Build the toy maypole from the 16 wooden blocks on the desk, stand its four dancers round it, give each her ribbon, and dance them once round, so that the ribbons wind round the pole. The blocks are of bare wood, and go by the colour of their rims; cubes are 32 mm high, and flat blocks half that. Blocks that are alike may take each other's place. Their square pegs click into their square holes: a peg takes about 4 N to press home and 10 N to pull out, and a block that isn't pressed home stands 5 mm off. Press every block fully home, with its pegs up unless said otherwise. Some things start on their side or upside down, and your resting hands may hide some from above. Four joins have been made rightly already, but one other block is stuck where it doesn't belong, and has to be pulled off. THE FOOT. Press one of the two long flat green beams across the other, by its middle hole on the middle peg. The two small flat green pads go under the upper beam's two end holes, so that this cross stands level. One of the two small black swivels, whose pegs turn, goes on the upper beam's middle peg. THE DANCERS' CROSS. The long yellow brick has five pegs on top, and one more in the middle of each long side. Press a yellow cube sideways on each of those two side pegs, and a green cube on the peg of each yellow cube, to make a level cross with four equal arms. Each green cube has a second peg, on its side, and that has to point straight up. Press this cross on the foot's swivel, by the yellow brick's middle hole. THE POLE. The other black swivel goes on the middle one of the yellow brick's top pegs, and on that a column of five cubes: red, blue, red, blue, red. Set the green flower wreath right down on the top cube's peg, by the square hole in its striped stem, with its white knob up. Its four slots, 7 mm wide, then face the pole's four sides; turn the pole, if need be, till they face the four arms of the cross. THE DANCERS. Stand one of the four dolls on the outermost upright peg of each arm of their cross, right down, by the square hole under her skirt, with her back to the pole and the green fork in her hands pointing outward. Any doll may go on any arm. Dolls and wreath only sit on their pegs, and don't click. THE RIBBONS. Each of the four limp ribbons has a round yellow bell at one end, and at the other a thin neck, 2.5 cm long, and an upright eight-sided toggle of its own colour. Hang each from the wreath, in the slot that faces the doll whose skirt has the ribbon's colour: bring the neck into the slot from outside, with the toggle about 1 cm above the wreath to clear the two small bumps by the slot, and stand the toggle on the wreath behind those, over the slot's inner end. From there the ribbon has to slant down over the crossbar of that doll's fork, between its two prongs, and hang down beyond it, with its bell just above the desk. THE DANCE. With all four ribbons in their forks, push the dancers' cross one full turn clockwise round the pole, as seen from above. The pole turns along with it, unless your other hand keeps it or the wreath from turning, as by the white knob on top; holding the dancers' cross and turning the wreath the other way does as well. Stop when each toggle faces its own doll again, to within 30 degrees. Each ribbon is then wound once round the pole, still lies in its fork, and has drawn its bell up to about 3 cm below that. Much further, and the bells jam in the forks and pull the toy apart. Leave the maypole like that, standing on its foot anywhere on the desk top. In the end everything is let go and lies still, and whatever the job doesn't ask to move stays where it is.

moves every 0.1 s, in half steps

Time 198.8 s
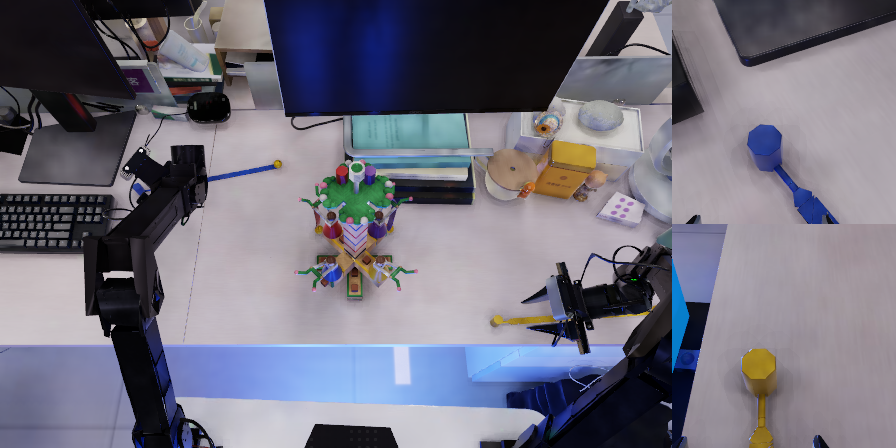C565 R580726304418557497496499600045 L387726376427558537546501589045

hold
R487510499500494500500 L486510504500504500500
R471518502500488500500 L472518512500508500500
R449534500501486498500 L451536524501512498500
R436546499501486498500 L439548533501514498500
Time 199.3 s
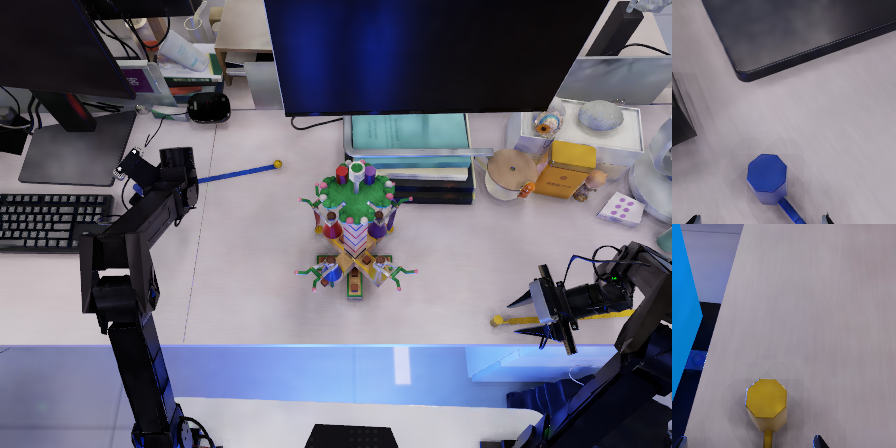C565 R572731303419557489487500599045 L380730379428557539549502587045

R450538503503494499500 L455538529501512498500
R469524510 L475522522501508498500
R489510510 L495502520503506499500
R495502509 L504500514504506498500
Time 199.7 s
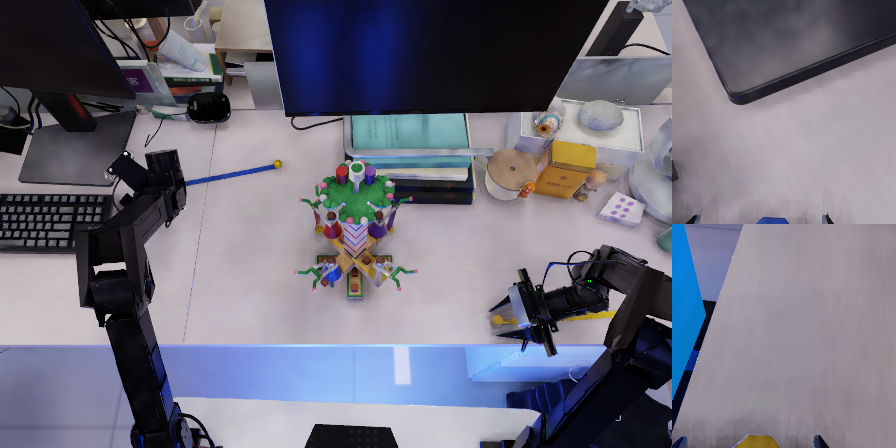C565 R567735303419557488485500599045 L374735381429557541551502586045

R498500508 L505500508
R499498506 L505500508
R498498508 L504502505
R498498508 L504502505
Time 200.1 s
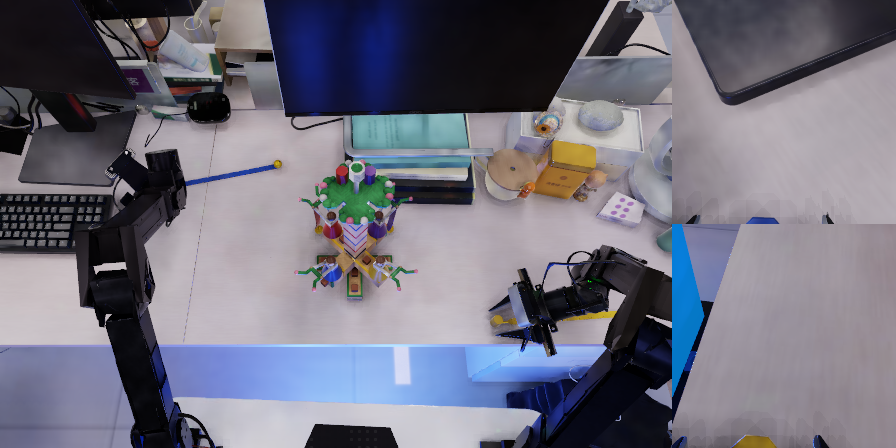C565 R567735303419557488485500599045 L375735382430558542552501585045

R499498506 L503502502
hold
hold
hold
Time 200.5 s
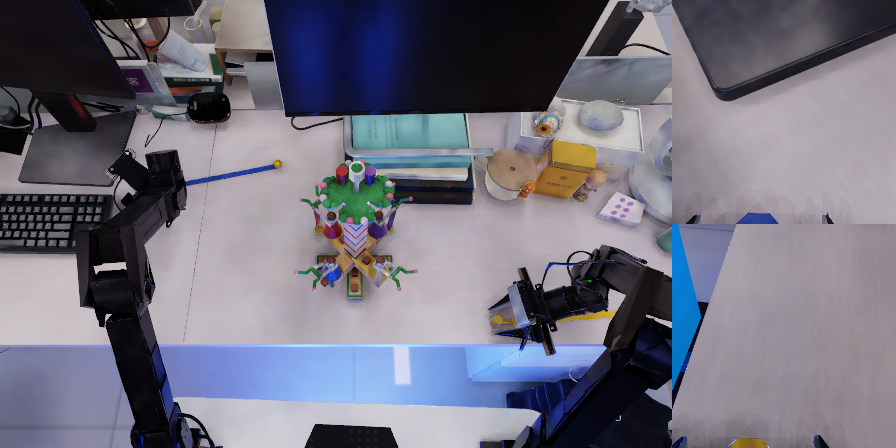C565 R567735303419557489486499599045 L375735382430558543553501585045

hold
R500500500500500500462 L500498500500500500462
R500500500500500500462 L500498500500500500462
R500500500500500500476 L500498500500500500477
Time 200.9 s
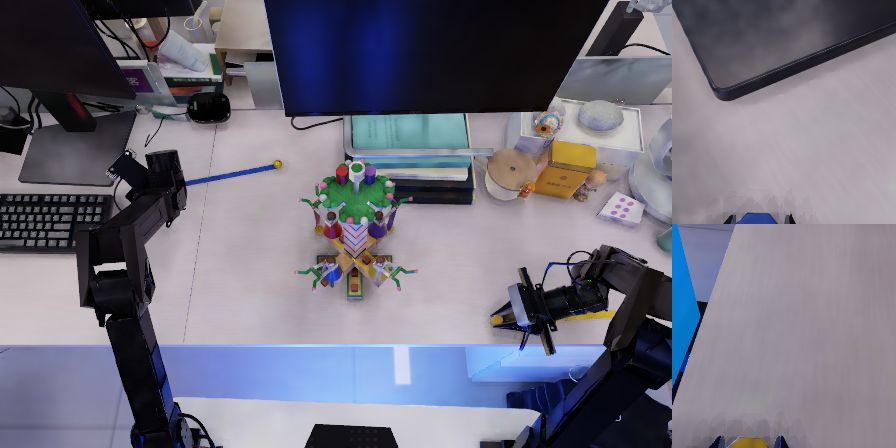C565 R567735303419557489486499599018 L375735382431558543553501585018

R500500500500500500490 L500498500500500500490
R514486504500508500490 L514482504500504500490
R529470510500518500490 L531464507500510500491
R547448514500530500490 L552440510499516502490
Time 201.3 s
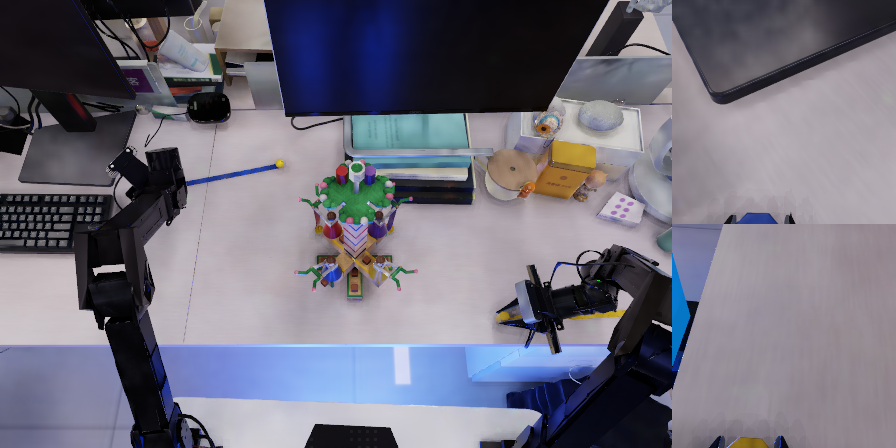C565 R571732305419558496493498600018 L378731383432558545556501583018

R558436516497536501490 L569426513500522500490
R570422518496548502490 L581414513500528500490
R578414521497558505490 L586406511499532502490
R588402520497568505490 L592398513497536501490
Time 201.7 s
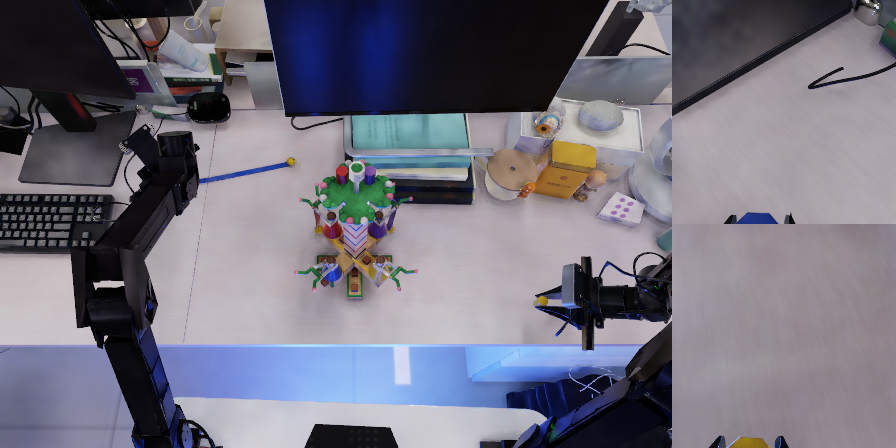C565 R586717309422558523526497596018 L394714386442557557570500571018

R594394521497574505490 L597392513497538501490
R598388518497578505490 L601384513499540502490
R602388516497580505490 L602384512499540502490
R601386513499582506490 L602386509497540501490
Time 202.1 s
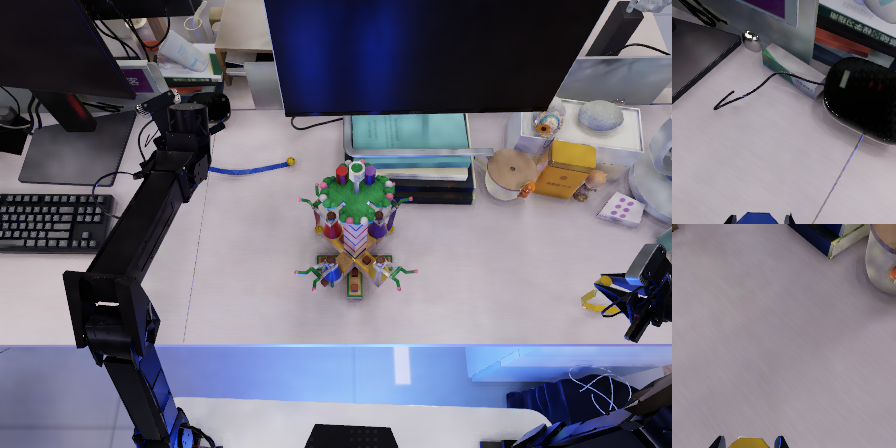C565 R605695312443559558570497572018 L413692389458557571586500551018

R604386513500582504490 L601388506496542502490
R605382511501580505490 L598390502496542502490
R607380507501578505490 L596392499496540502490
R602384504501572505490 L586402495496538502490
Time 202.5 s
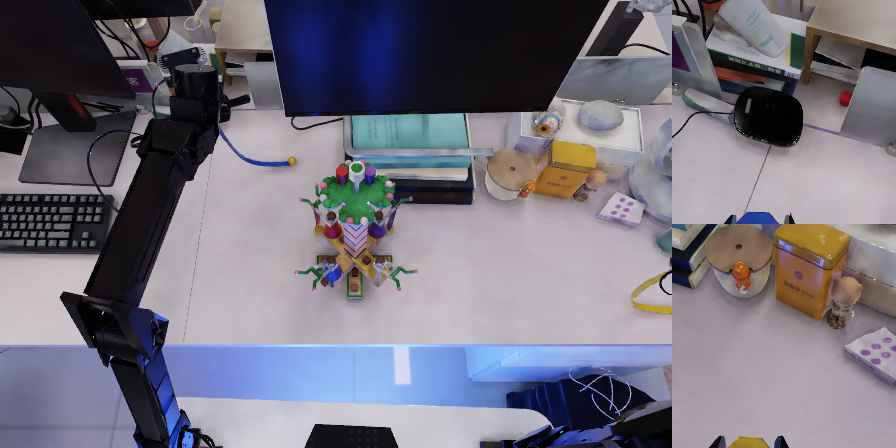C565 R622675313473558577594498534018 L430670391476556579596500530018

R598388502500568504490 L580420491495538501490
R583402500500560504490 L566438486494536503490
R570412499501554503490 L557444482494536503490
R545438499499542502490 L541458473496532502490
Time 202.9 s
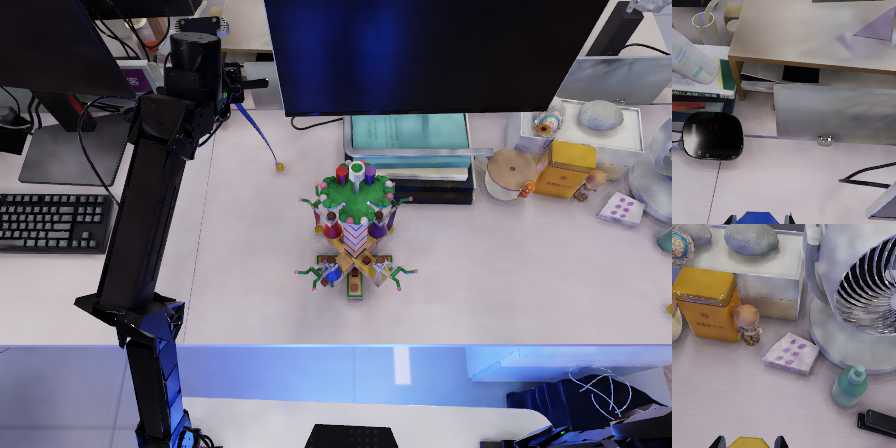C565 R637653313505557582600500494018 L445652389497556583600500504018

R524452498500532500490 L529474463495530501490
R487470499500516500490 L513480450496528502490
R459476499502504497490 L504476435500528500490
R423488497500490496490 L496478416504526500490
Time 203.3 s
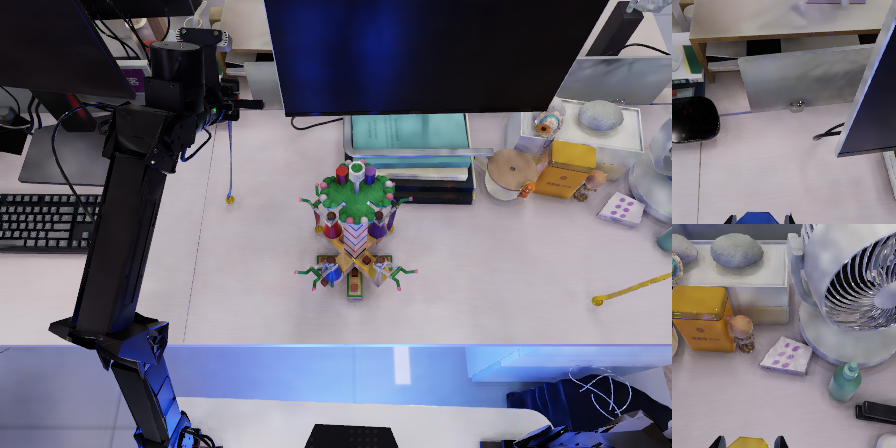C565 R632648313511558581599501486018 L447650377511560579599501486018

R403498496500482496490 L497482407507526500490
R380502492500472496490 L507488393505526499490
R367502489500464496490 L514490385505526499490
R357504487502454497490 L526494381505526499490
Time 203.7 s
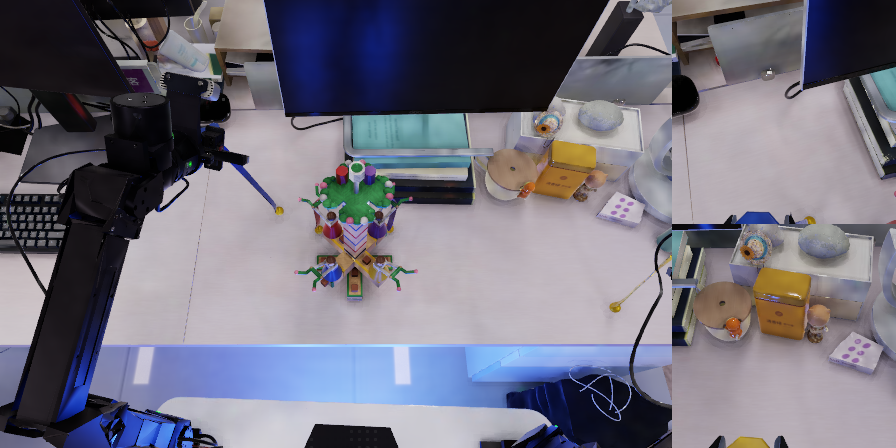C565 R607649310495558581600501506018 L447649354523559577596501471018

R354506484502450497490 L537498382504526498490
R353504481504446498490 L544498386503528499490
R353504478504442498490 L545500392501530498490
R357502479503440499490 L542504397500532500490
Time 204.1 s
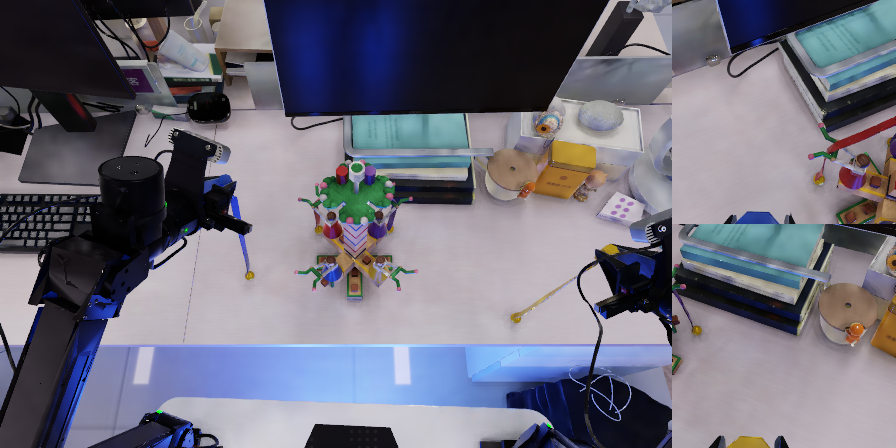C565 R576650306466558574591501541018 L454648331537557573589501454018

R362500479503438499490 L540506401498532499490
R370498484503440499490 L536504407497534501490
R376496490503442499490 L532504414497536501490
R391494503504448498490 L530504429499538502490
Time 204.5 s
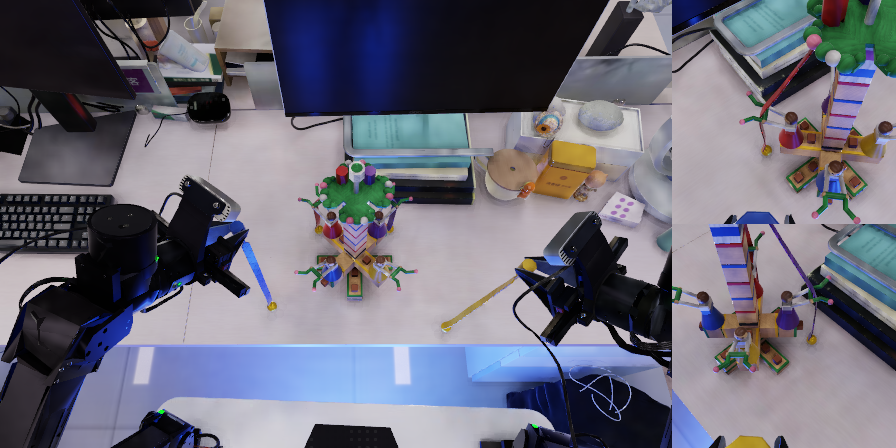C565 R550650301438557553566502575018 L460648314552557564577501436018

R401492514505454496490 L531504439499540502490
R411490524506462497490 L536502459500540500490
R420488529505468499490 L540500475498540499490
R431490538505480499490 L546498497498538499490
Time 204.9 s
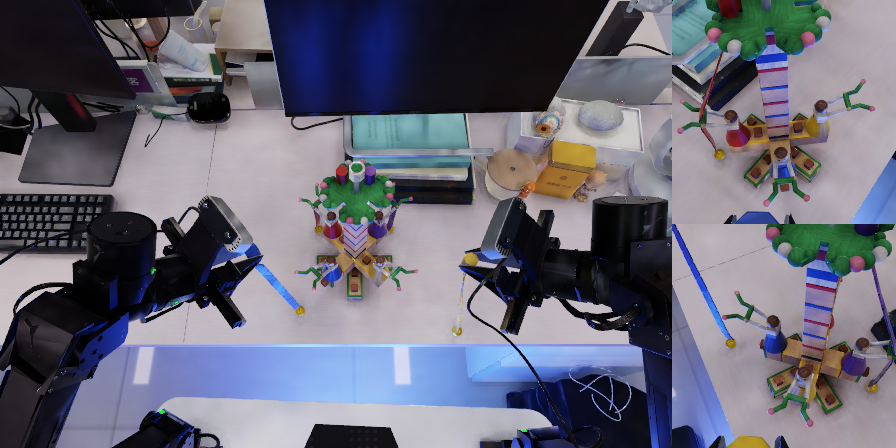C565 R532649303426558534543502590018 L466648306565558549559501419018

R437490544505486499490 L548498512500534500490
R446492549507494500490 L552498526500530500490
R451494552507500500490 L553496531501526498490
R454496554507506500490 L555500537501522498490
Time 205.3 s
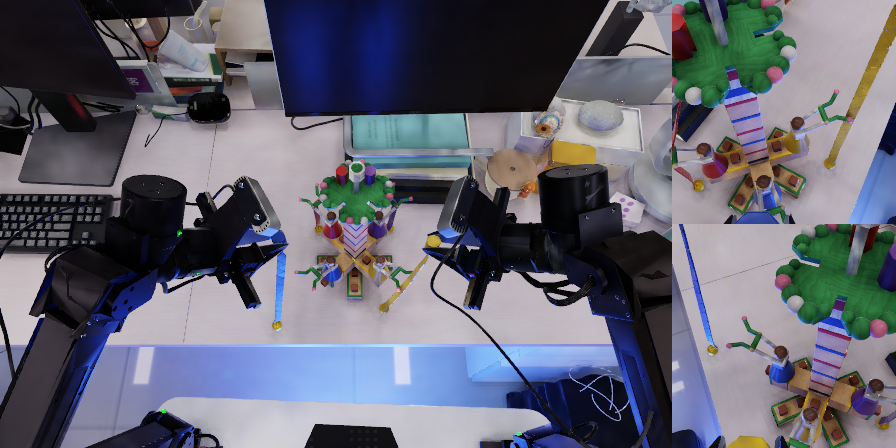C565 R521649310425559530538502592018 L475649312572559537545501411018

R456498555506508501490 L556500540502520497490
R460504556506506501490 L551506539502516497490
R466508554506504501490 L546512536502514497490
R472510548507504500490 L537514531502510497490
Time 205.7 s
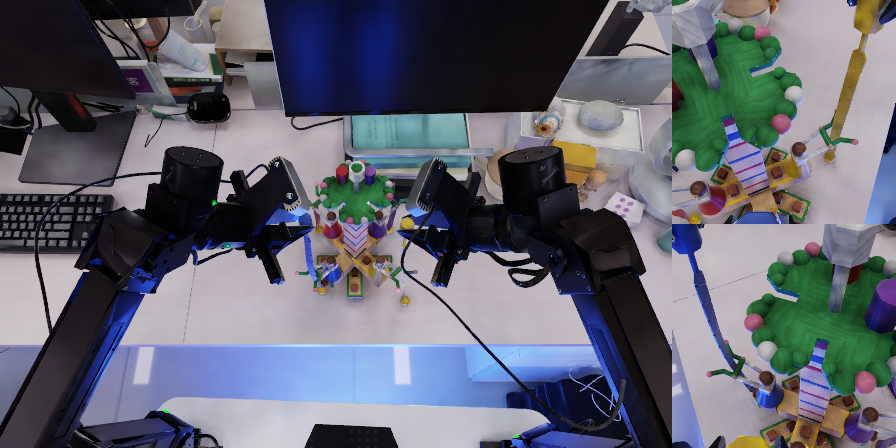C565 R513652318425559531540502592018 L483652319575559531538501407018

R476510541509504501490 L530512527502506497490
R485502529509504501490 L520504514
R495498520506502501490 L511500504
R498496515 L506500501
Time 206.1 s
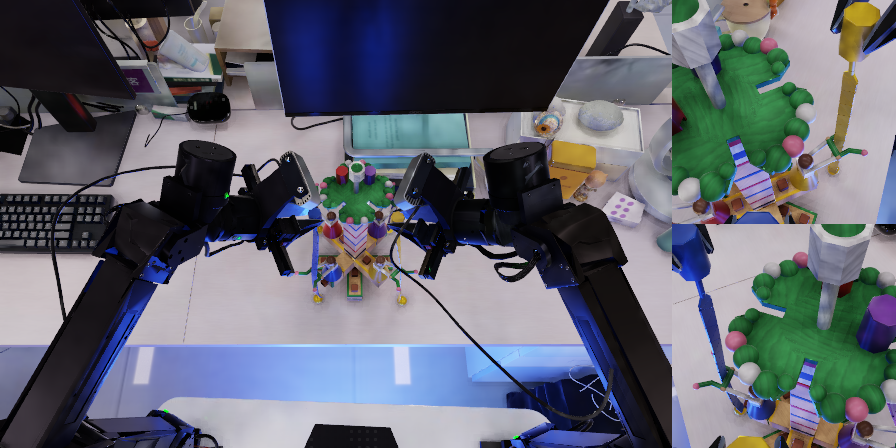C565 R511653320426559532540501591018 L486653322575558531536502407018

R499496513 L506500501
R499494513506502501490 L506500501
R499494513506502501490 L506500501
R500496512 L504500500
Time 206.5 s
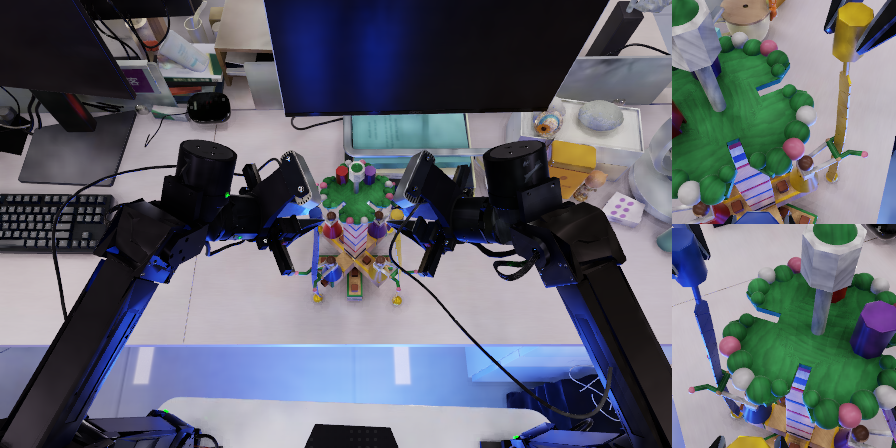C565 R511653321425558533541500591018 L486653322576558530536502407018

R500498507
R500500504
hold
hold
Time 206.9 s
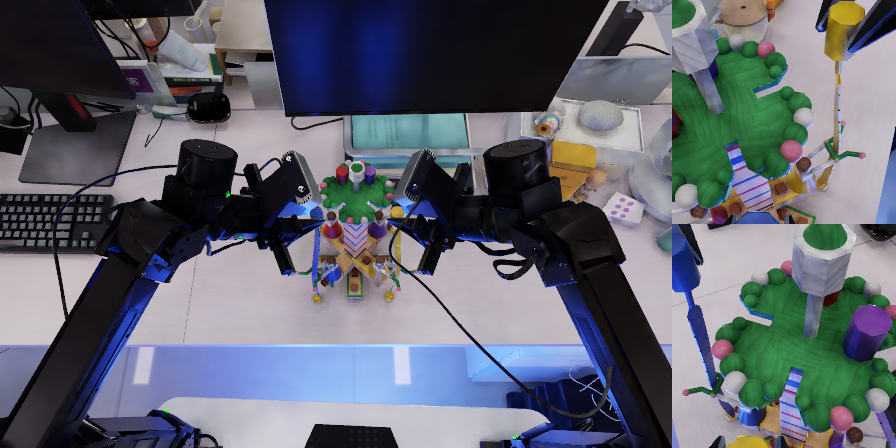C565 R511653322425557534541499591018 L486653322576558530536501407018

hold
hold
hold
hold
L506500506
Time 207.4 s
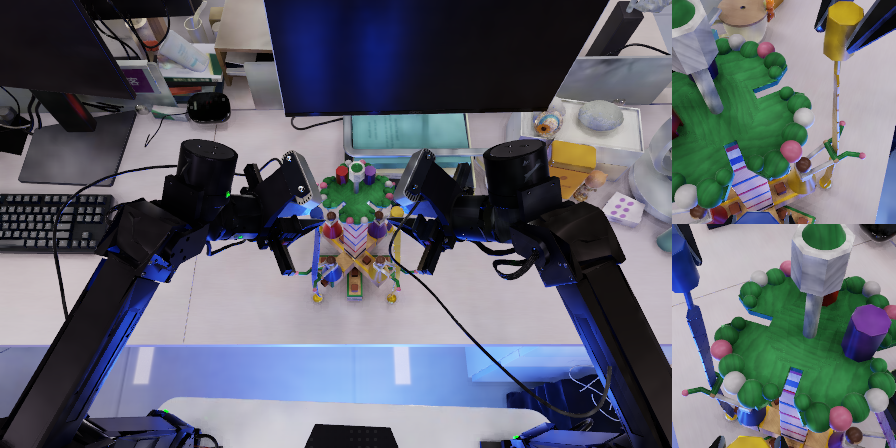C565 R511653322426557534541499591018 L487653322576558530536501407018

L513500510
L519500518
L524498523
L523498528
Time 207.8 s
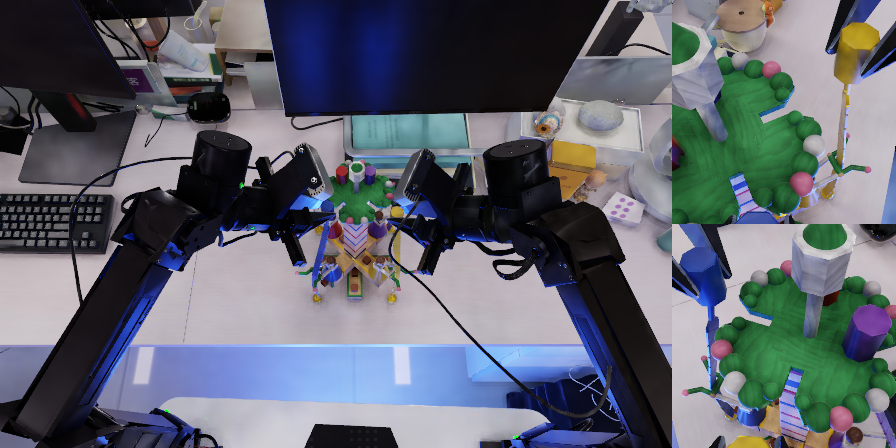C565 R511653322426557534541499591018 L491653325577558528534501406018

L521498527
L520498526
L521498524
L515498518
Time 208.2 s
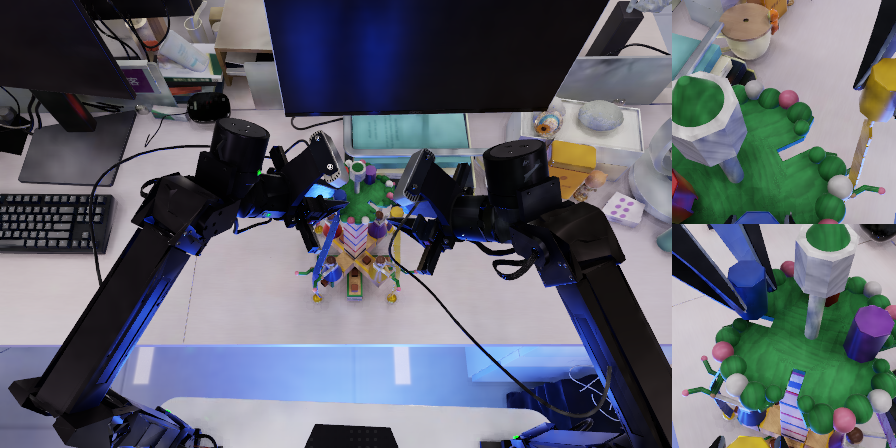C565 R511653322426557534541499591018 L495654330576558529535500406018

L509498512
L501500505
L500502504
L499506502
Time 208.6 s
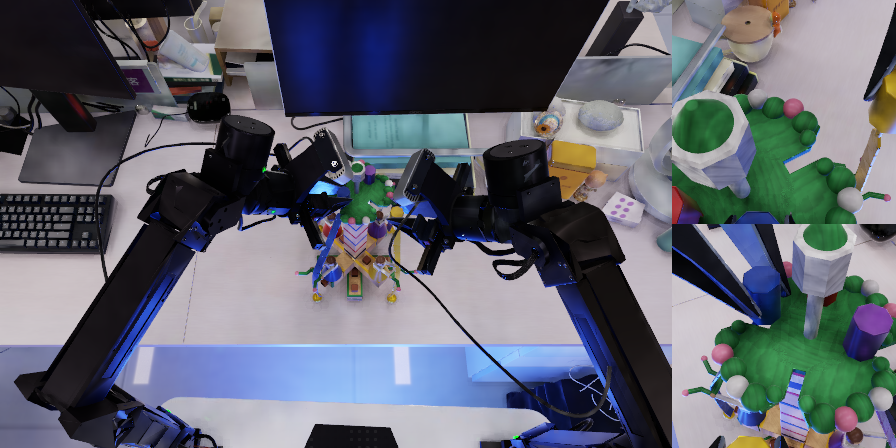C565 R511653322426557534541499591018 L496654331576558529535501406018

L499510502
L497506501
L497500501
L496498500
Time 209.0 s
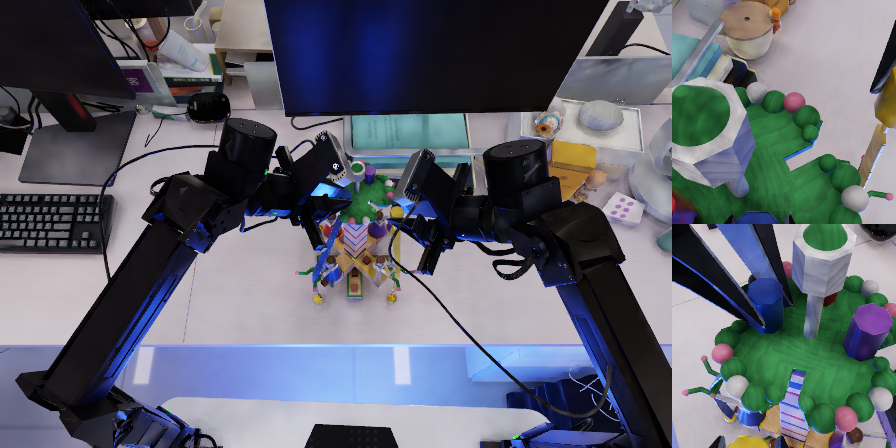C565 R511653322426557534541499591018 L496656331576558528535500406018

L497498498
L496498500
L496496500
L497496501
L497498501
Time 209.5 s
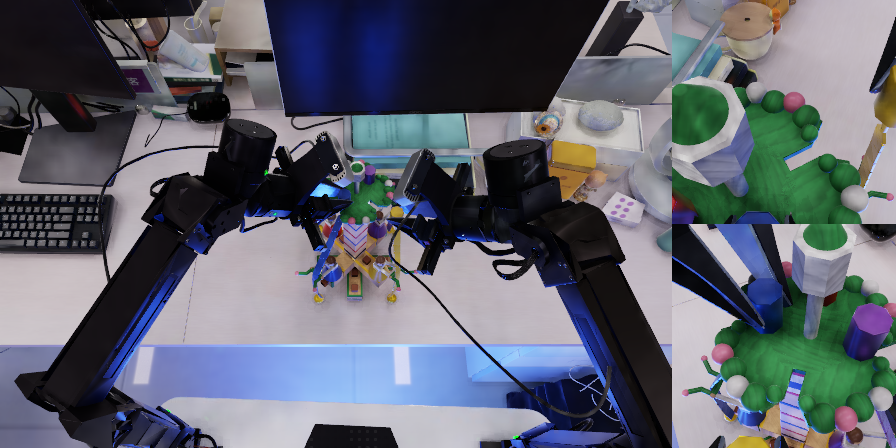C565 R511653322426557534541499591018 L496656331576558529535501406018

L497498501
L498498499
hold
hold
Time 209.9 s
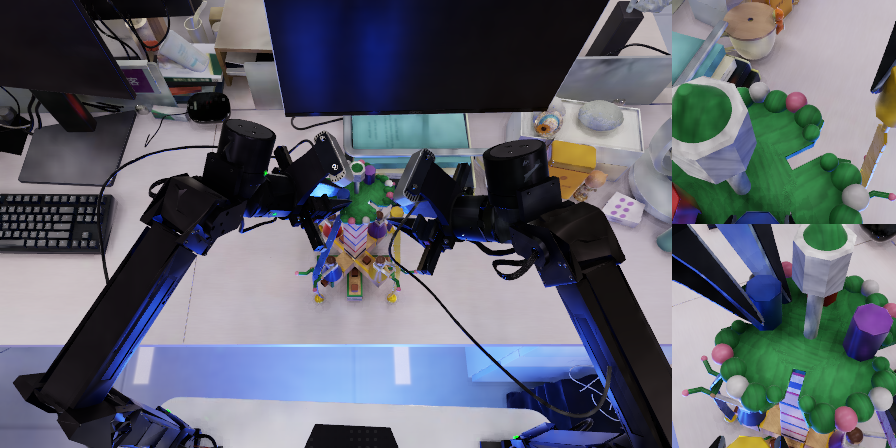C565 R511653322426557534541499591018 L496656331576558530536501407018

hold
hold
L500500500500500500525
L500500500500500500525
R496500507 L500500500500500500517
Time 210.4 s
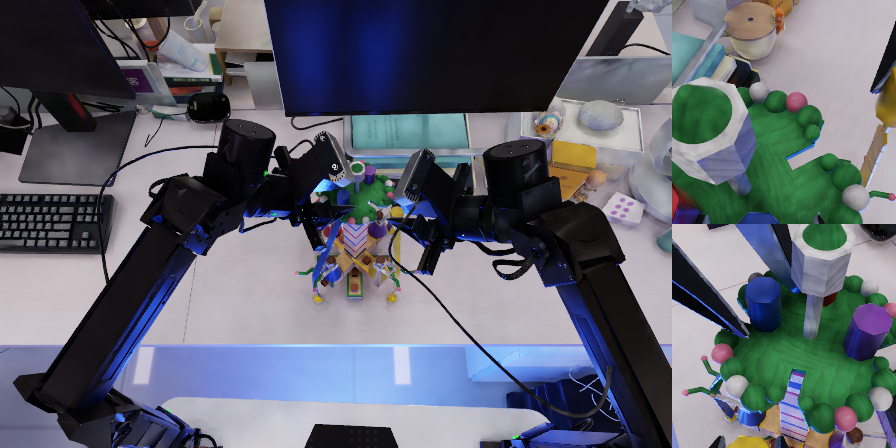C565 R511653322426557534541499591018 L496656331576558530536501407040

R491500511
R483498520 L489492496
R479496525 L477486491
R476498525 L462472482
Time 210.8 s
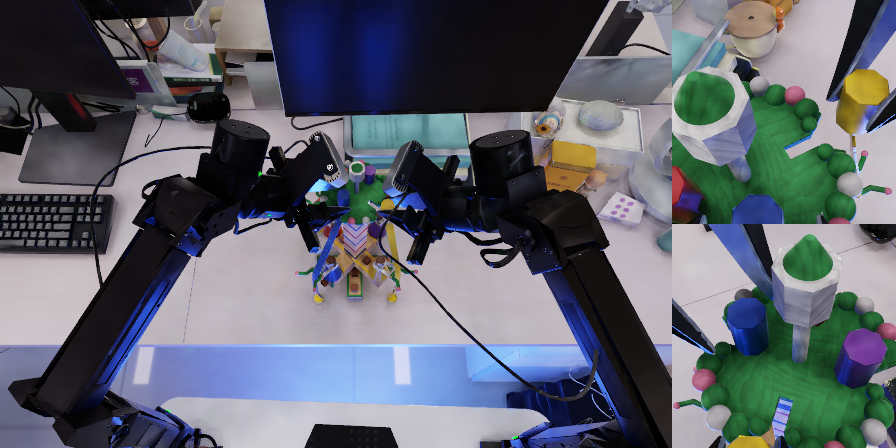C565 R507654326426558533541500591018 L493654330576558530536501407041

R477498524 L451464481
R478494522 L462472482
R478494522 L476486486
R484494516 L491498492
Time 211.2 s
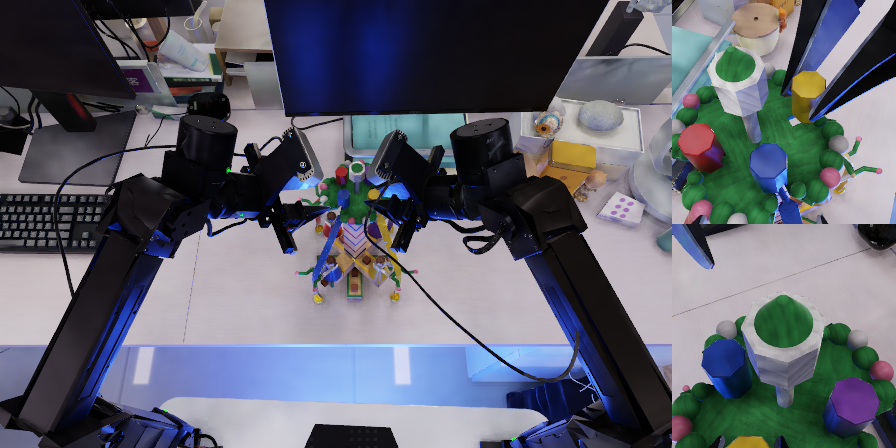C565 R503654330426558533541500591018 L487649327576557530536501407041

R489496510 L496500495
R497498505
R498498503
R501504503
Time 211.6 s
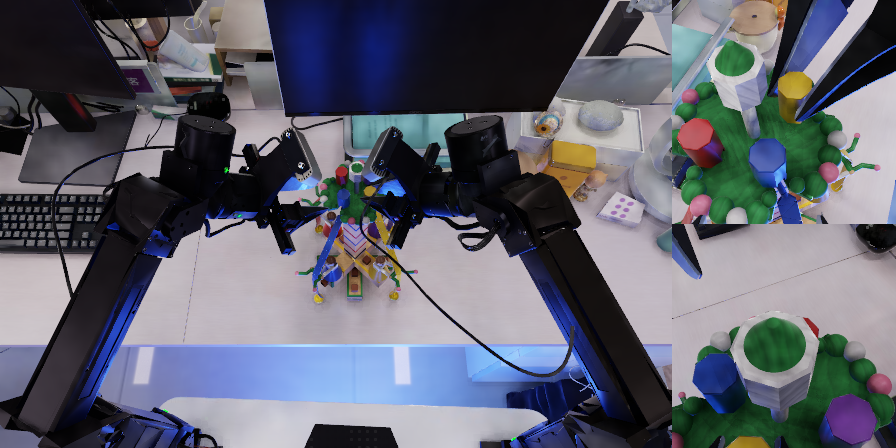C565 R502654331426558534541500591018 L486649327576558530536501407041

R502508501
R502506501
hold
R503496499
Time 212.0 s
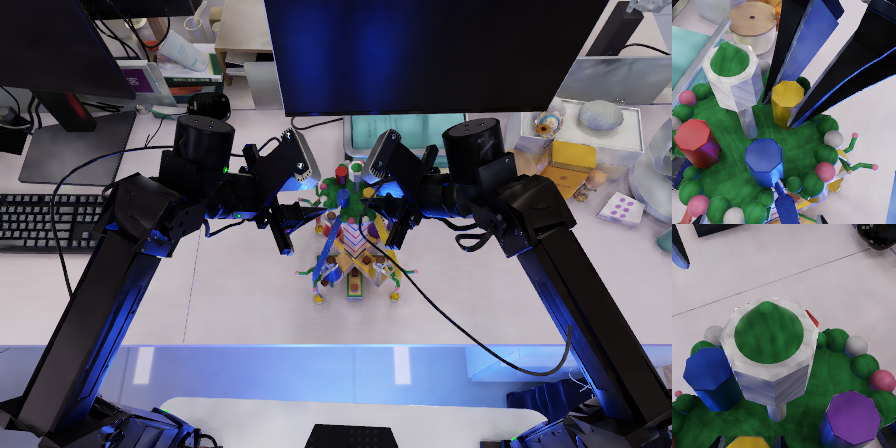C565 R502656332426558534541500591018 L486648327576558530535501406041

R503498499
R504498498
R503498499
hold
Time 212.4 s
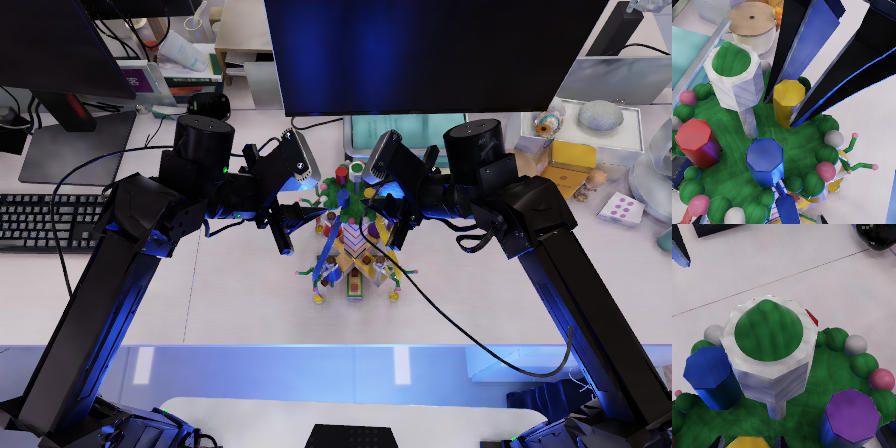C565 R502656331426558534541500591018 L486648327576558529535501406041

hold
hold
R500498500500500500524 L490522506500508496500
R500498500500500500525 L478542513502516489500
R500498500500500500517 L467578520503524483505
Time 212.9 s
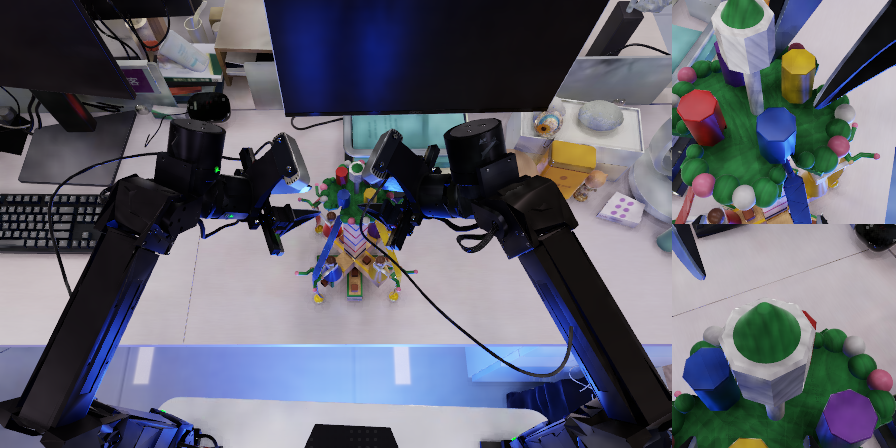C565 R502655331426557534541499591040 L483655328580555524530498405042

L463598523508530479505
R522486490 L469610521509528480500
R542470480 L478612517510526483500
R549454476508520495500 L483618513510522487500
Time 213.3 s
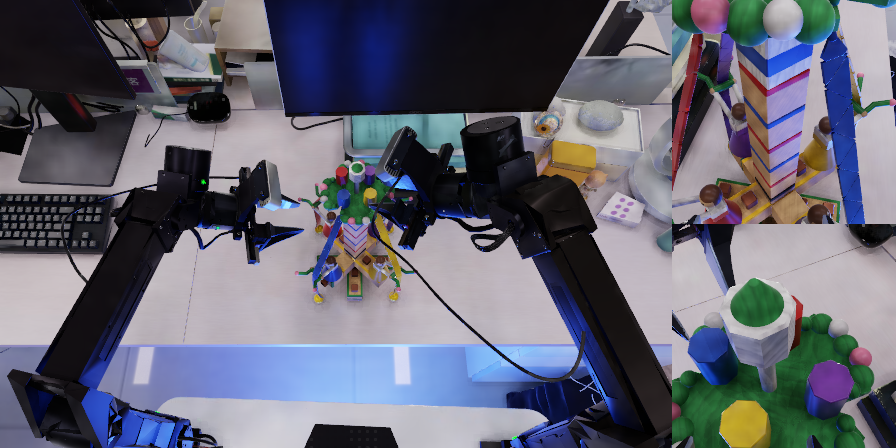C565 R507651330427558537544498590041 L476677332588545512515497401045

R543448474515542490500 L487620511509518489500
R523460488519564491500 L486620512507516488500
R508474507520576493500 L487622511507514488500
R496482523520582505506 L483624509506514490500
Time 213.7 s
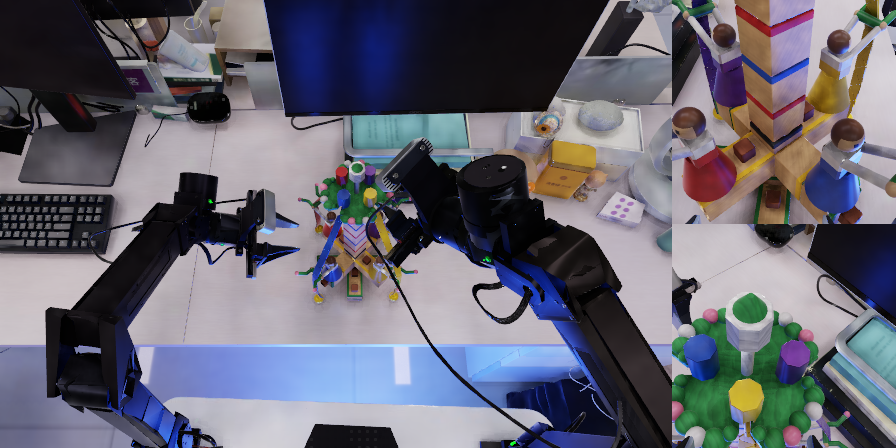C565 R510644326450555567573484567042 L473702334592539505506498400045

R495484527524584514506 L485622510506514490500
R488484521529582522500 L491588504505512491500
R480484514531582525500 L494554499504508493500
R462498501534580529500 L499516497504506493500
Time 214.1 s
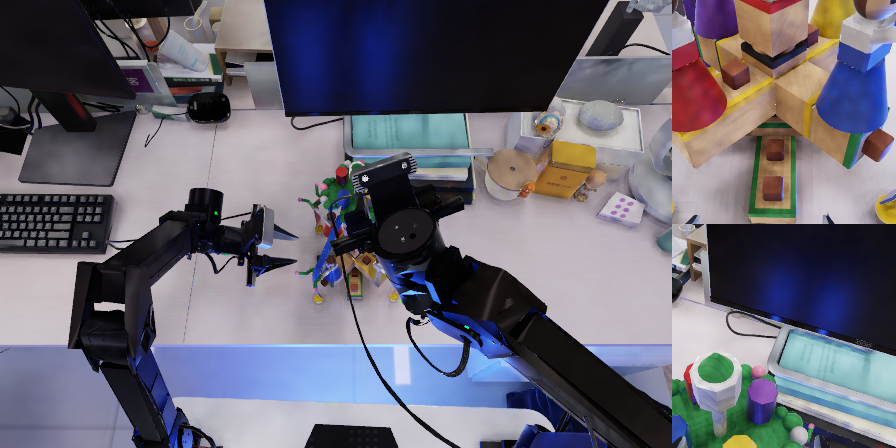C565 R505642328485536592597486521046 L471718335593536501500501400045

R452514490537578531500 L501504498
R463512488530556524500 L503498495
R482504492522540518500 L501500494
R499494497513522510500 L501500494
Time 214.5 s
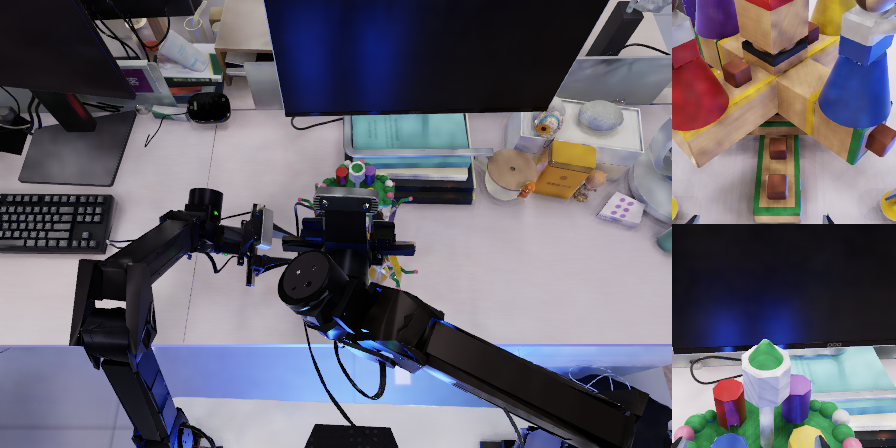C565 R497645326511521597599496490046 L471718336594535500500502400046

R503494499507512504500 L501500494
R503496499503504502500 L501502494
L502502497
hold
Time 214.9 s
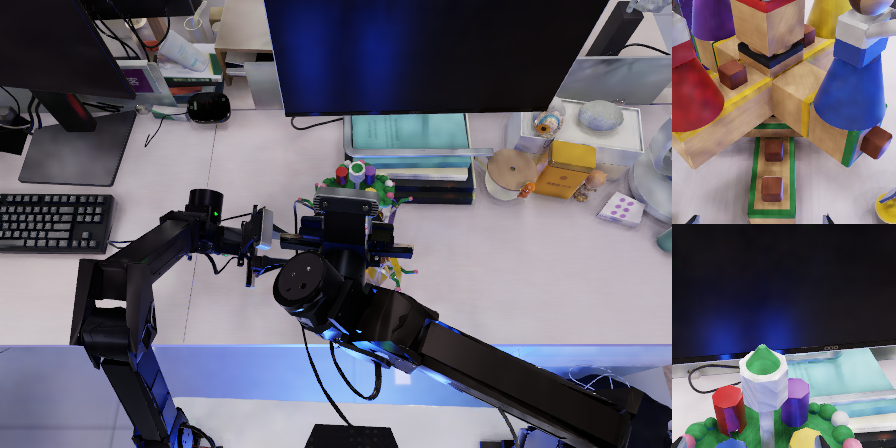C565 R497644326513520597599498488046 L471718335594534500499501400046

hold
hold
hold
hold
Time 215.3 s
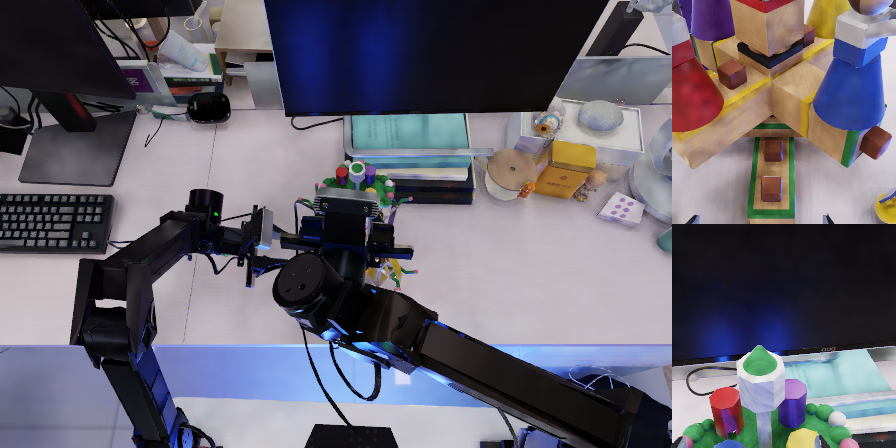C565 R497644326514519597599498487046 L471718335594534500499501400046

hold
R504500514504512498500 L516506500500500500506
R507500527508524498500 L532510500500500500506
R513502549515540495491 L557518501
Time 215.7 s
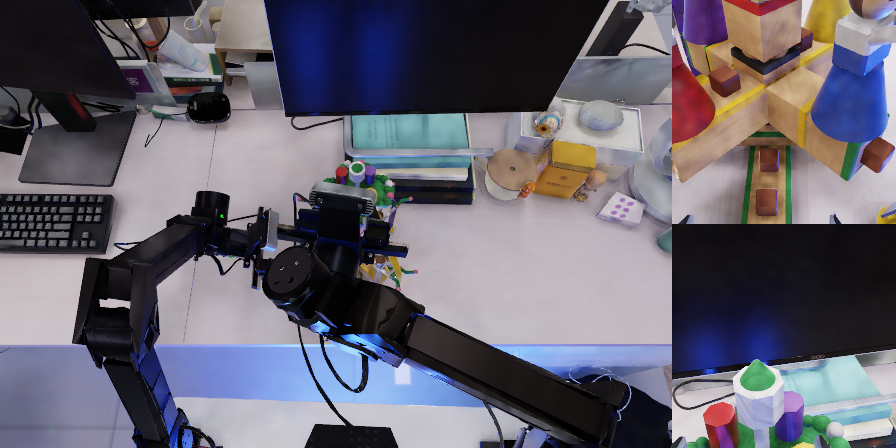C565 R497644329523515596597498477045 L475719334594533499499500400051

R517502561519552491491 L571526505
R517500550516544493493 L557522510501496503508
R513500529511528497500 L534514513501494503508
R508496510505512499500 L511506513501494503500
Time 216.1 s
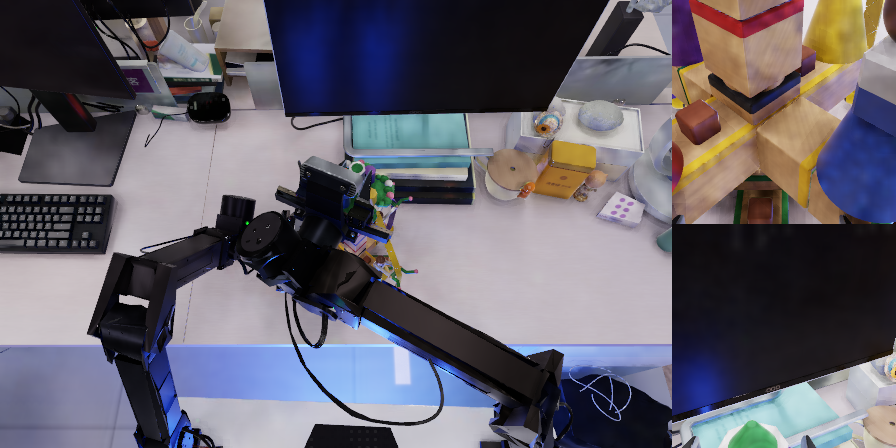C565 R500645337546505589589497455037 L485723334594533499499500400058

R505496503503506499500 L502506508
R503498502 L500504504
L500504504
L499504506
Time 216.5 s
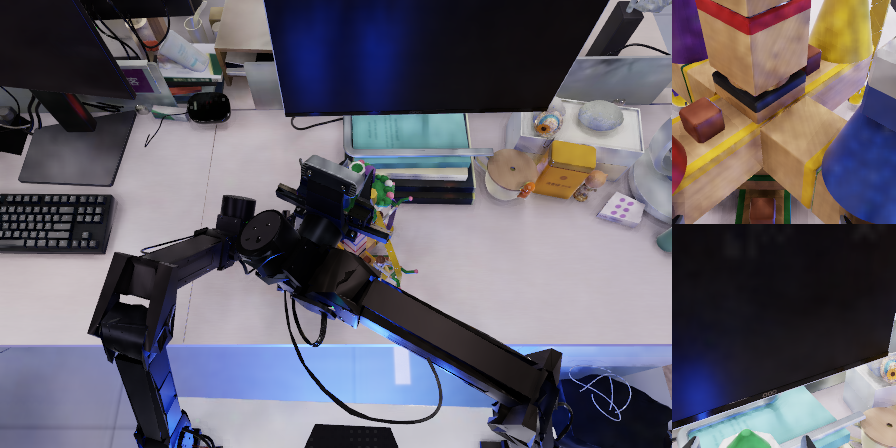C565 R500644337547505588588498453037 L485723335594533499499499400058

L500504507
L500502504
hold
hold
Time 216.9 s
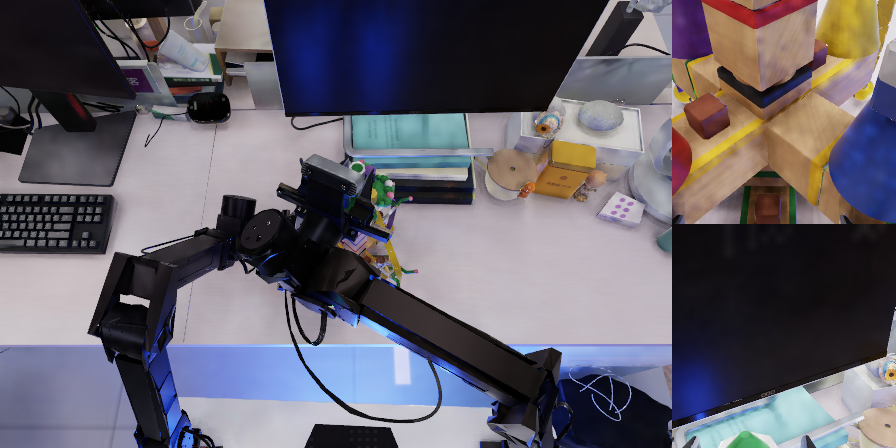C565 R500644337547505588588497453037 L485723335594534500500500400058

hold
R499500502500500500473
R499500502500500500473
R497500501500488500485
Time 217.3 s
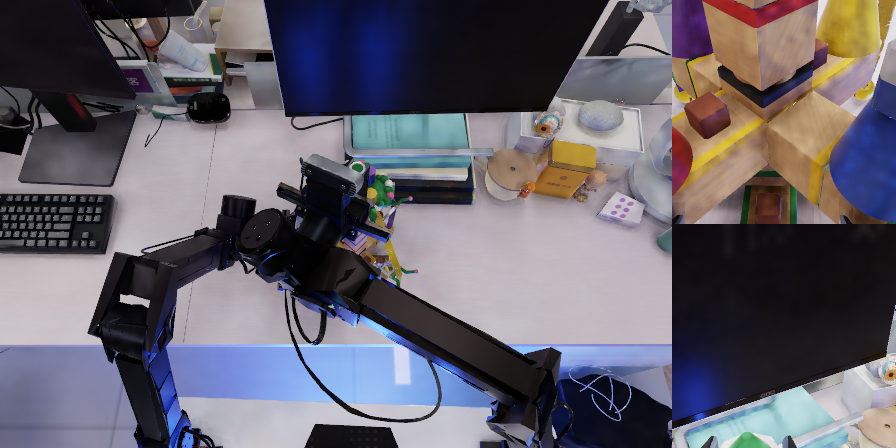C565 R500644337547504588588498453024 L485723335594534500500500400058

R497500501500476500487
R488500505498454499487
R483500506498438499487
R480500507499432497490
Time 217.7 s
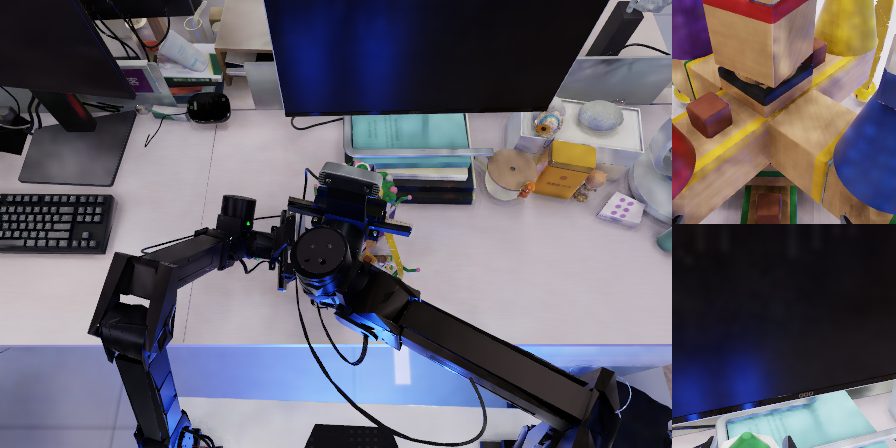C565 R501644338522505597598499478024 L485723335594534500500500400058

R479500504501430498490
R478500501500432500490
R478500498500432500490
R477500496502430501490
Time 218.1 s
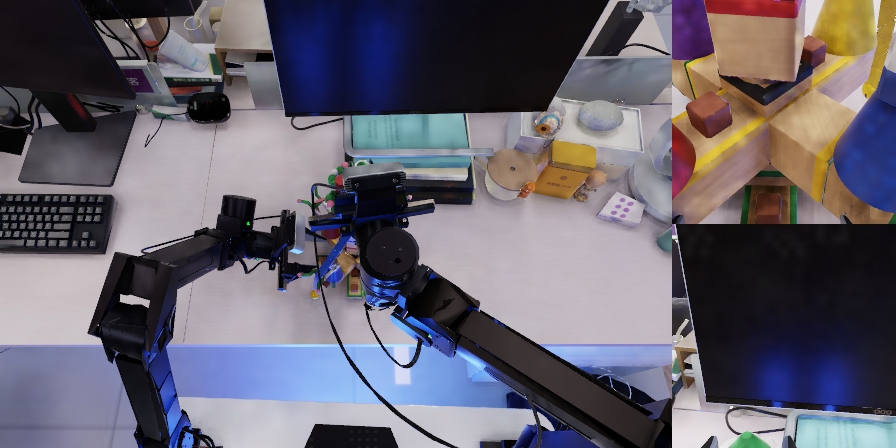C565 R500644338481506598598500519024 L485723335594535500500500400058

R477500491502428501490
R477500489502428501490
R478502487502430501490
R479502485501430503490
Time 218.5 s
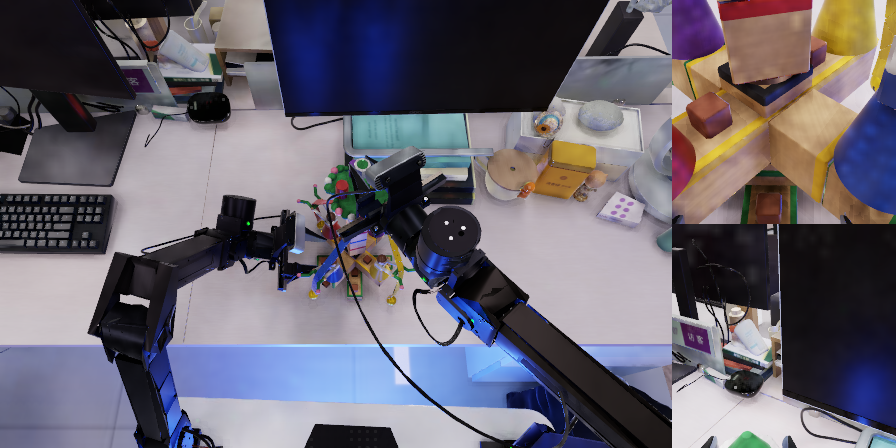C565 R499644339444505582583501556024 L485723335594535500500500400058

R480502483501428503490
R479500481502428501490
R480502479502428501490
R484502479502428501490
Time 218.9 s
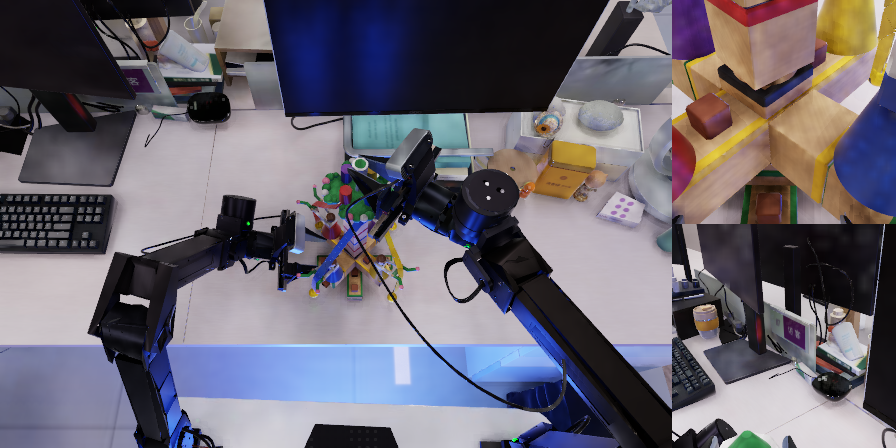C565 R497644338415504552552503585024 L485723335594535500500500400058

R487502478502428501490
R490500478502430501490
R493500477502430501490
R495500476502430501490
